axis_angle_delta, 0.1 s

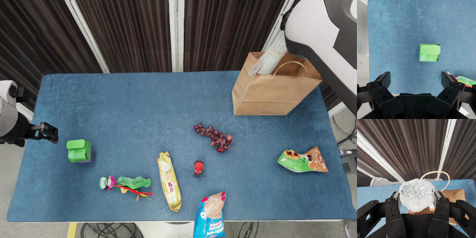R 647 -293 401, 55 12 -83, 0 -99 -15, 48. L 390 386 240, 0 0 -100, 13 -99 0, 85. Camera 206 -22 857, 38 3 -92, 2 -100 -2

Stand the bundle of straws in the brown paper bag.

right position: -0.3 0.2 -4.2; rotation: 0.00 -0.98 0.21 2.0; gripper: 0.8
